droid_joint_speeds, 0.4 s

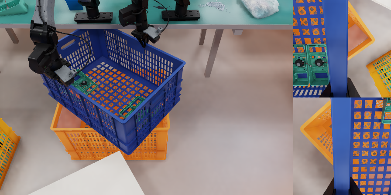R joints 123 105 42 -28 -9 -108, -155 -37 -50, -12 -10 -99, -77 63 2, 12. L joints 166 130 86 -43 0 -65, -404 331 -44, -3 1 -100, -77 64 3, 12. Camera -1089 -42 704, 62 0 -79, -2 -100 -2

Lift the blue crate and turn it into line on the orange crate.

[-0.01, 0.01, -0.01, 0.02, 0.00, -0.01, 1.00, 0.00, 0.01, -0.01, 0.00, 0.00, -0.01, 1.00]
